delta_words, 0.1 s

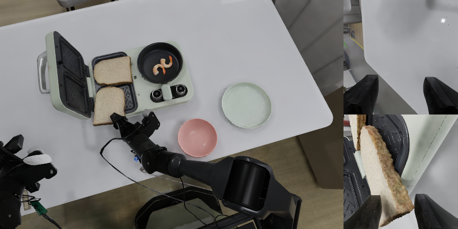R -182 696 199, -62 47 62, 30 88 -37, 34. L -387 567 87, -29 63 72, 22 77 -60, 48. Camera 763, -1 95 31, 100 1 0

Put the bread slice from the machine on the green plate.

R right 5 up 20 away 7 tipaway 8 cw 2 tipleft 8 close 7 L right 0 open 1
